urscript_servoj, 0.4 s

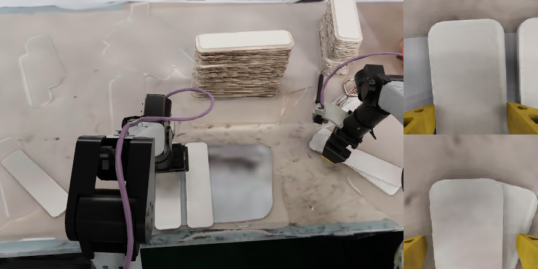R joints 0 137 113 -58 -15 -61, 491 -190 17, 13 26 -96, 88 -47 -1, 77. L joints 1 106 63 -26 3 -6, 398 229 22, 36 -4 -93, 9 -99 8, 57. Camera -99 112 769, 63 4 -78, 6 -100 0
servoj([-0.0074, 2.3921, 1.9705, -1.0195, -0.2646, -1.0619]) # right
rq_move(47) # right
servoj([0.0180, 1.8462, 1.1031, -0.4608, 0.0496, -0.0996]) # left
rq_move(101) # left

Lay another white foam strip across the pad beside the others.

servoj([-0.0073, 2.3924, 1.9705, -1.0203, -0.2654, -1.0619]) # right
servoj([0.0180, 1.8543, 1.1031, -0.4608, 0.0496, -0.0996]) # left
rq_move(114) # left
